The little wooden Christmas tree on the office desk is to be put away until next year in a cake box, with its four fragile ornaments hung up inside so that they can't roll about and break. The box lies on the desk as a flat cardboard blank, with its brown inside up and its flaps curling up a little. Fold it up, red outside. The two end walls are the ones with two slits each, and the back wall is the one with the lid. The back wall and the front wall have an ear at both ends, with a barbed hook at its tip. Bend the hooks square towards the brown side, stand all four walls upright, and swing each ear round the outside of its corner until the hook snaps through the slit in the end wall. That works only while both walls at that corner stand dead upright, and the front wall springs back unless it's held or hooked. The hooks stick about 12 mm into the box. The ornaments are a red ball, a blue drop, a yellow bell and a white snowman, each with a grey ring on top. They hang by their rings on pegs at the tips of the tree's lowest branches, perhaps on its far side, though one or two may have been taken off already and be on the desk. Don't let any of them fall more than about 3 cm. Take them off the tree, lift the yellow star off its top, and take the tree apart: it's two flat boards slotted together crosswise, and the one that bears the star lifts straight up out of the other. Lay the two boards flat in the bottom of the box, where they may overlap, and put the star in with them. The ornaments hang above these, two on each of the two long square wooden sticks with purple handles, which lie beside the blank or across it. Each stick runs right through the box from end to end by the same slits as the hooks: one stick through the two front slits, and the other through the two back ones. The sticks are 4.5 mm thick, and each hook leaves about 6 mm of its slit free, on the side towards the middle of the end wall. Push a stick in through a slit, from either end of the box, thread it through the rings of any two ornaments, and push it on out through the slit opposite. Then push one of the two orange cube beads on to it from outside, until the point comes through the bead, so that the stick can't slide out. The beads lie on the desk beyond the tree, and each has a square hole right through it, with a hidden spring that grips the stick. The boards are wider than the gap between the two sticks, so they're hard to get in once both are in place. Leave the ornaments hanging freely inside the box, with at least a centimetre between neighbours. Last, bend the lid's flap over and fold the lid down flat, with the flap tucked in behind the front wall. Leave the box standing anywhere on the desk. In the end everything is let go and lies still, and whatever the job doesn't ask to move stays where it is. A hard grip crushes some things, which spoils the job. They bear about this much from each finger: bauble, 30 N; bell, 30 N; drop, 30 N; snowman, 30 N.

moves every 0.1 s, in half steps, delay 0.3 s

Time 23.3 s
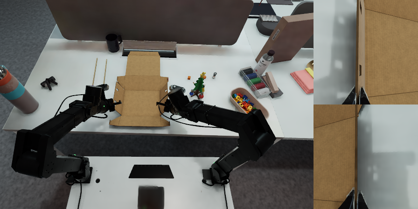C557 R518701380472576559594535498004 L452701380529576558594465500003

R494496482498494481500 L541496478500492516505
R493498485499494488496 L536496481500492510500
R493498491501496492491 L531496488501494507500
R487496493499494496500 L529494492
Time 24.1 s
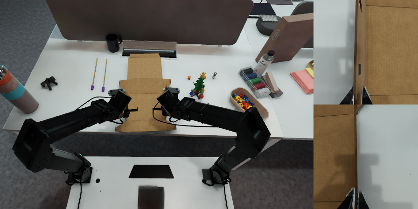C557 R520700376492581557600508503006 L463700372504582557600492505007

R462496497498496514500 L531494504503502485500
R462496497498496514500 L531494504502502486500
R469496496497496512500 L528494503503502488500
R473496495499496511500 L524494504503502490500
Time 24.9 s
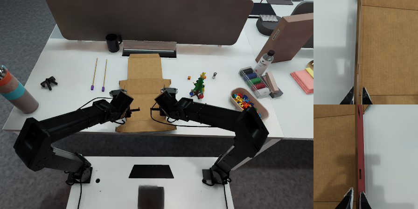C557 R517700376490581558599511503009 L465700372505582558599489507007

R485498497498498507500 L515496503501502492500
R490498497 L508496501
R496500498 L504498502
R496500498
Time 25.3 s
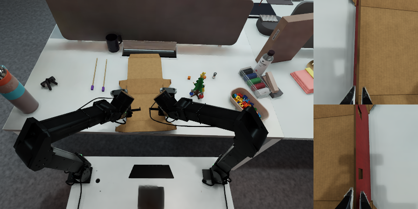C557 R514700375486581557599515504009 L468700373509581558599485506007

hold
hold
hold
hold
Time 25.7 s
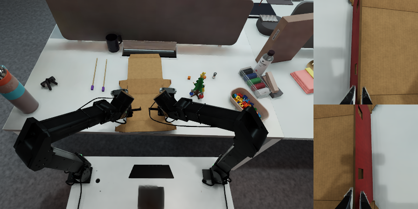C557 R514700375485581557599515504009 L468700373510581558599484505007

hold
R500500500500498500537 L500498500500500500539
R500500500500498500537 L500498500500500500539
R511500504502502493524 L490500500502498506526
R527504509504508489505 L476506501501494512507
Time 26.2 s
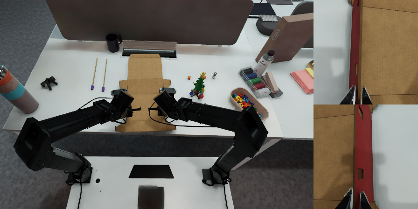C557 R512699375482581556598518506022 L469699373513581558598482504020

R527504509504508489500 L474506500501494512500
R521504504501506492500 L480506498499496508500
R514504502501502494500 L488506497499496506500
R516480500501502494500 L485480497499498506500
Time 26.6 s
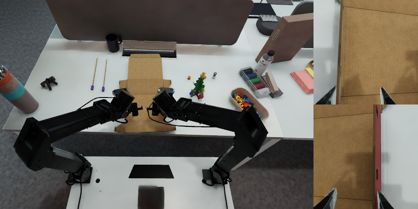C557 R511699375481581556598519506045 L471699373514580558598480503046

R520454502 L480456498
R520438502501500494500 L478440502499500506500
R520442502501500494500 L477442503499500508500
R507468502498490491500 L482472529498504497500
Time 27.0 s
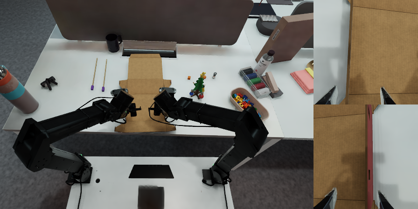C557 R514696375485581556599515505045 L467695373510581558599484505046

R492488506495480491500 L489498557496506485500
R481498508494474492500 L499512572495508478500
R477504506492472493500 L508508578497510474500
R475504507495472494500 L509506579500510474500
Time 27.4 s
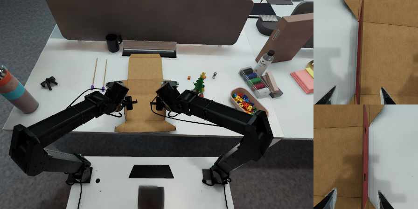C557 R516688377486582556599511509045 L463689378510581557598483507046

R472506507495472494500 L508508581500510474500
R480502503495480497500 L509504554501508482500
R480502503495480497500 L508502555501508482494
R477504506493478495500 L508502565500508477494
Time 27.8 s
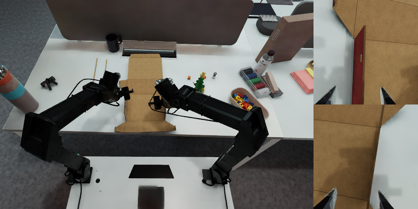C557 R512689378481584551597507525045 L462693392524581554595469505046

R472506507493474495500 L502508580500508474500
R482504504495482497500 L507502553501508482500
R482502504496480495460 L509502554502508480500
R477502506495478494460 L508502565500508477500
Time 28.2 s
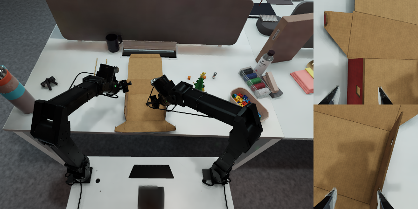C557 R509690380479586546594505535045 L462694402533579552591459504041

R472504507493474495468 L502508577500508474500
R481504502495480497488 L504502553501508482500
R483504501495480497500 L508500552501508482500
R478502505495478497500 L510500564500508477500
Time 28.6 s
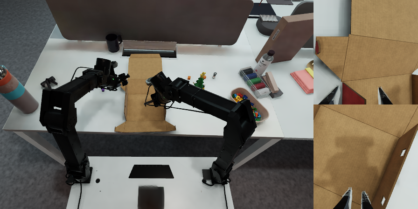C557 R505690382477588542589502546006 L462697414543575550586449503041

R474504505493474495500 L503508574497508474500
R481504502495480497500 L502506547498506481500
R483504501495482497500 L505502542498506481500
R483502501493482498500 L509500544498508481500
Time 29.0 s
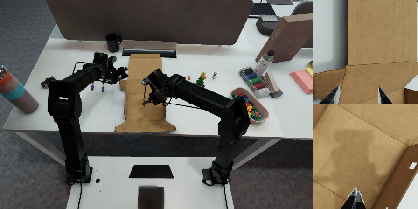C557 R501691384475590536581500558000 L461699428554569548578438501041

R483502501493482498500 L505504545498506481500
R487502500495484497500 L502504534496504482500
R487502500496488498500 L505498529499506486500
R489502499497490500500 L507496522500506487500
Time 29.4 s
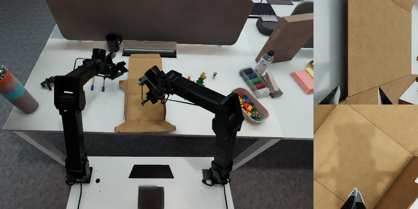C557 R499692385474591531576499565000 L461700435560565547573432500041

R492500496496492501500 L507498512498504491500
R489500499496490501500 L507496502499504493500
R486500501494486499500 L504494499501504494500
R483504501495484497500 L504494499
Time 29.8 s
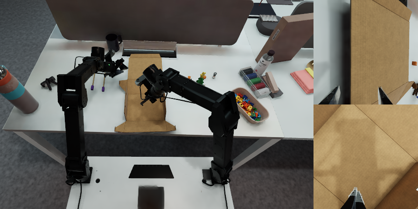C557 R497692385474592528571498570000 L461701441565561545569427500041

R483504501495482497500 L504494499
R482502499493482498500 L507494499
R486502496494488499500 L506496501
R495500494496494501500
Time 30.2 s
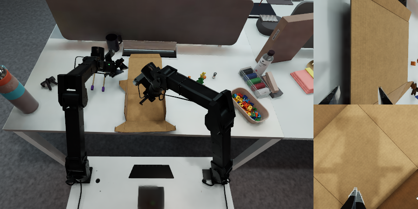C557 R495693387474593525565498576000 L461701441566561545568426500041

R498500494
R496498495
R496498495
R496498495
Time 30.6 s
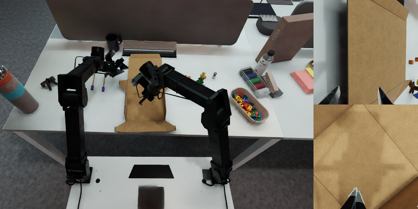C557 R494693387474594522561498579000 L461701441567560544567426500041

R498498497
hold
hold
hold
R494530502 L504506505497500500500
